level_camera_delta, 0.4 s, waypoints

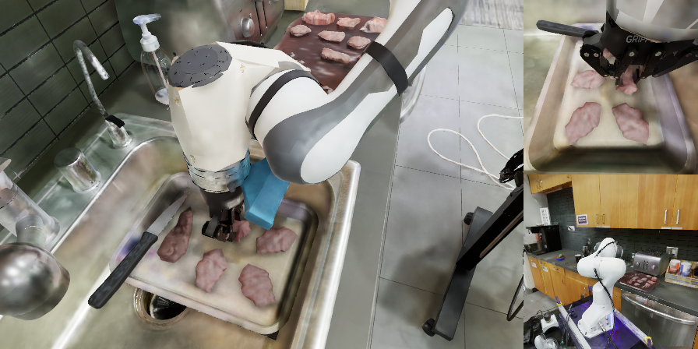R -91 528 303, -4 100 0, 36 1 93, 34. Camera 422, -5 78 63, 100 7 0

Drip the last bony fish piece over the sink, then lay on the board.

R534325527500500498466
